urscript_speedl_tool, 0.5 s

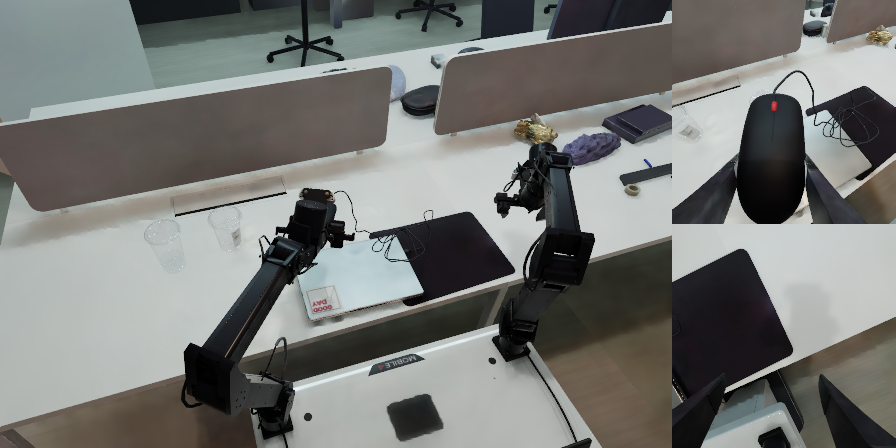R 488 876 900, 4 95 31, 99 0 -13, 86. L -34 780 772, 15 50 85, 99 -1 -16, 55. Camera 1072, 0 71 71, 100 0 0

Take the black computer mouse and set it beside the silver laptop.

speedl(in_tool([-0.001, 0.000, 0.000, 0.00, 0.00, 0.00]), a=5) # right
rq_move(0) # right
speedl(in_tool([-0.201, -0.174, 0.034, 0.42, -0.19, -0.27]), a=5) # left
rq_move(213) # left
